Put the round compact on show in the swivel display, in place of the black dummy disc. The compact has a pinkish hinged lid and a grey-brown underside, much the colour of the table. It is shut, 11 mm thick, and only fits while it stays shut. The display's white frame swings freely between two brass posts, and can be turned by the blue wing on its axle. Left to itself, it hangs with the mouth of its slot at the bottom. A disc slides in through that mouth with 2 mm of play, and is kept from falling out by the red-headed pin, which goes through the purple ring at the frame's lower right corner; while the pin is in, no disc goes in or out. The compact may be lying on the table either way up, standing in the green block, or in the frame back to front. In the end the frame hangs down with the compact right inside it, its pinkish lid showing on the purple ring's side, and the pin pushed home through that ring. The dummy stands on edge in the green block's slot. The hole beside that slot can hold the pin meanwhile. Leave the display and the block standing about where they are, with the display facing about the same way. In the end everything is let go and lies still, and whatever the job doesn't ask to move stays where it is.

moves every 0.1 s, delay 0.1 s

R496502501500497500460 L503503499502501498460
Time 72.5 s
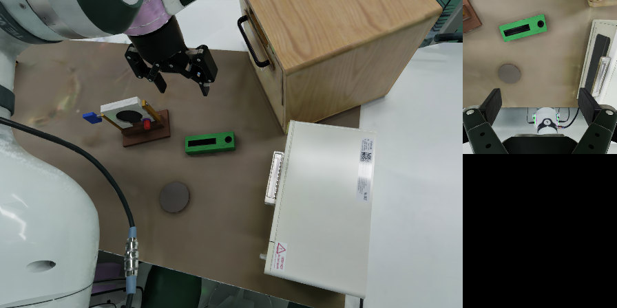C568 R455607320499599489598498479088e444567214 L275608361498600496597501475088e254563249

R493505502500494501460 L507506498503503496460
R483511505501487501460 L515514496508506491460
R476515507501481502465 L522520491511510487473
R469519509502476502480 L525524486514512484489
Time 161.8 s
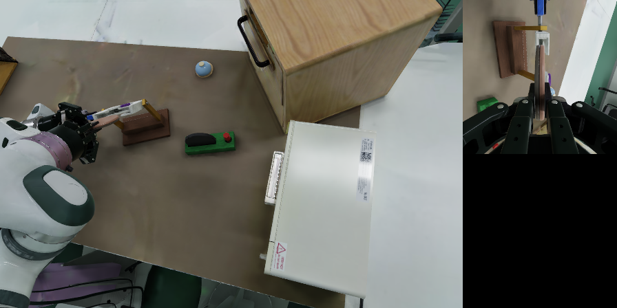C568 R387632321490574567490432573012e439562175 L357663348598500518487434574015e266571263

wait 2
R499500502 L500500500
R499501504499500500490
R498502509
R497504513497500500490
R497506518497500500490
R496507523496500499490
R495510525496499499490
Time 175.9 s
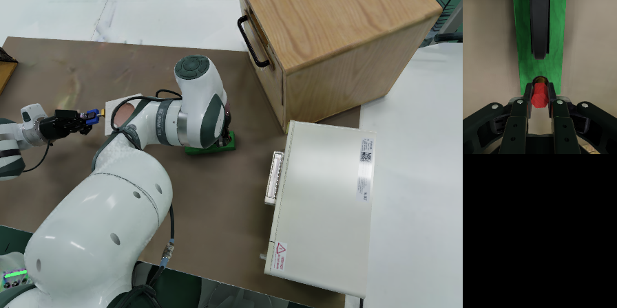C568 R459684331499600501496499600021e441570221 L357663347598497517497400501015e267572265

R482429498498497500490
R474426498498495499490
R463430500497493498490
R456435500496493498490
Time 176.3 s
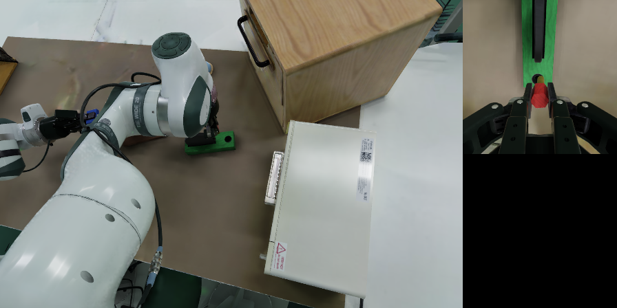C568 R452668332498600502491498600021e440568216 L357663347598497517497400501015e267572265

R454449501496493498490
R456461502496493497490
R460470502496493497490
R474479501496496497490
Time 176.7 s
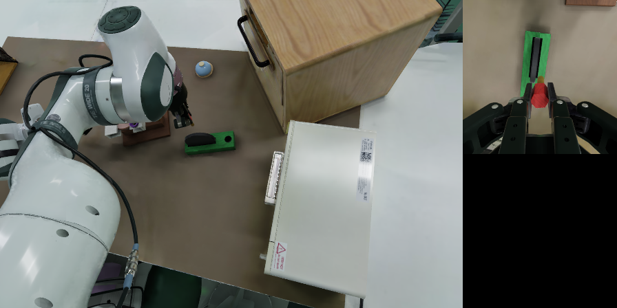C568 R436655332497600501481498598021e438567213 L357663347598497517497400501015e267572265

R474481503497496497490
R472482504497495497490
R465481505496494497490
R471484505496496497490
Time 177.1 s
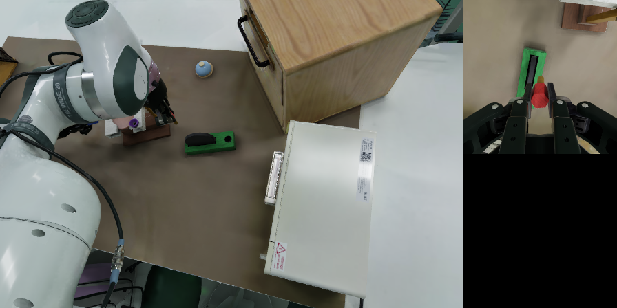C568 R426651333497600501474499597021e436567213 L357663347598497517497400501015e267572265

R470485506496495497490
R468486507496495497490
R463486508496494497490
R471487507497495496490
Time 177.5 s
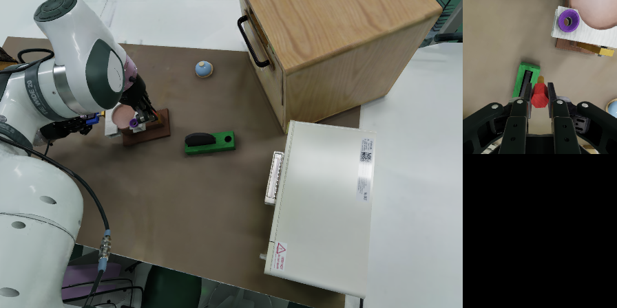C568 R412648334497600499466500594021e434568216 L357663347598498517497400501015e267571265

R472489507497496496490
R476491507497496496490
R477492506497497497490
R480492506497497497490
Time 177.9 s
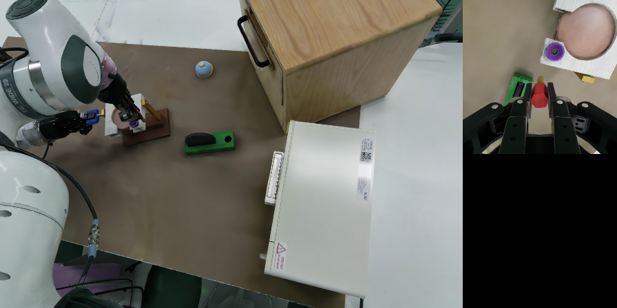C568 R403647335497600499460500591021e432569218 L357663347598498517497400501015e267571265

R484492505497498497490
R489492505497499497490
R492492504497500496490
R494493504497500496490
